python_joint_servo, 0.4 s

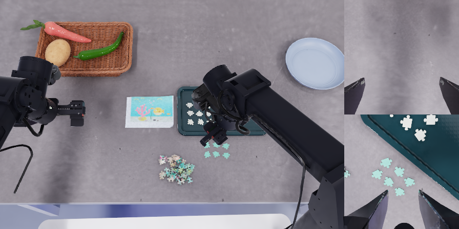R joints 28 99 78 -67 1 -11, 285 -155 94, 3 1 -100, 62 -78 1, 35. L joints -7 86 73 -62 -2 -7, 312 264 139, 24 0 -97, -1 -100 0, 87. Camera -4 -3 848, 41 -2 -91, -3 -100 1
right.servo_j([0.488, 1.721, 1.370, -1.169, 0.017, -0.185])
right.gripper.move(0.035)
left.servo_j([-0.121, 1.504, 1.272, -1.088, -0.041, -0.130])
left.gripper.move(0.087)

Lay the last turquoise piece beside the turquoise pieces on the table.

right.servo_j([0.525, 1.862, 1.763, -1.409, 0.026, 0.151])
right.gripper.move(0.088)
left.gripper.move(0.088)
